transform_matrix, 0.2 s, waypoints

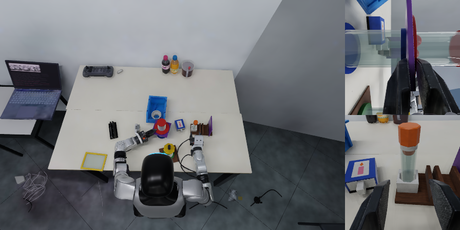R 346 -200 69, 98 2 -22, 2 -100 -1, 45. L 351 43 91, 51 -86 -1, 2 0 100, 9. Camera -102 -35 1129, 48 -2 -88, 0 -100 2
right matrix: 0.220 0.024 0.975 0.346 -0.001 -1.000 0.024 -0.200 0.975 -0.006 -0.220 0.069; gripper: 0.045
left matrix: 0.860 0.016 0.510 0.351 0.510 -0.002 -0.860 0.043 -0.013 1.000 -0.010 0.091; gripper: 0.009

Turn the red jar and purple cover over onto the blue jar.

right matrix: 0.218 0.112 0.970 0.348 0.010 -0.994 0.112 -0.190 0.976 -0.015 -0.218 0.074; gripper: 0.075
left matrix: 0.860 0.016 0.510 0.351 0.510 -0.003 -0.860 0.045 -0.012 1.000 -0.010 0.089; gripper: 0.022
